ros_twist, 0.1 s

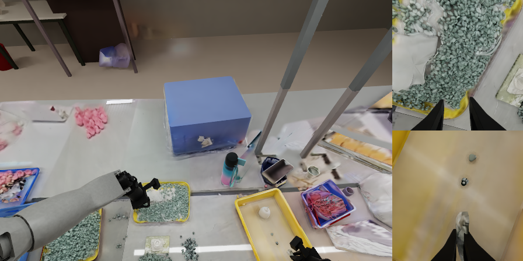R 270 -318 57, 38 29 -88, 61 -79 0, 7. L 477 301 106, -6 -25 -97, -87 -46 17, 27. Base. Camera 160 62 995, 64 1 -76, -1 -100 -2

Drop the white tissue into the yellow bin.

right_twist: {linear: {x: 0.023, y: -0.010, z: -0.027}, angular: {x: 0.01, y: -0.06, z: 0.00}}
right_gripper: {position: 0.004}
left_twist: {linear: {x: 0.008, y: 0.049, z: -0.026}, angular: {x: 0.19, y: -0.27, z: -0.73}}
left_gripper: {position: 0.028}
cmd_vel: {linear: {x: 0.000, y: 0.000}, angular: {z: 0.00}}
